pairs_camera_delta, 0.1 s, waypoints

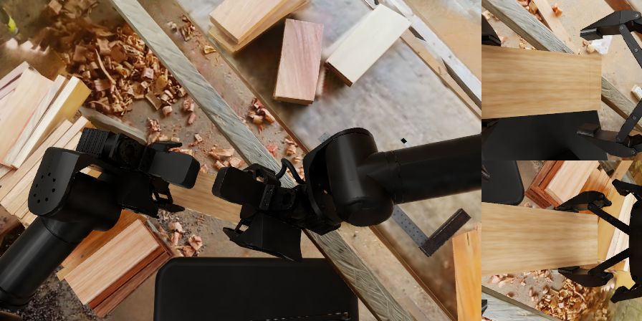R -14 77 859, -55 0 84, 31 -93 20, 105. L -107 53 873, 48 34 81, -30 93 -21, 74. Camera 1119, 0 -22 -98

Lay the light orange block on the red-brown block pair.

R: position x=-5 y=+2 z=+8 rotation rx=-0.4 ry=+0.2 rz=+0.5 grip=-66 | L: position x=+0 y=+0 z=+0 grip=-41
